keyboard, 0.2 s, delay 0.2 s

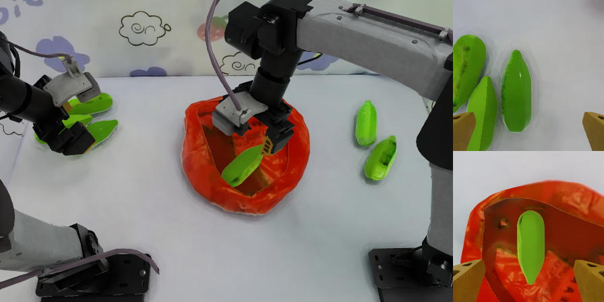R 53 514 295, -26 89 -38, -72 9 69, 78. L -283 536 334, 29 93 23, 63 0 -78, 94. Camera 644, 2 89 46, 100 -3 0

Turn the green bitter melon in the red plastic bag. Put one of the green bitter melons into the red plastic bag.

R> d4 f28 w2 k1 e1 l1 x1 L> f22 s1
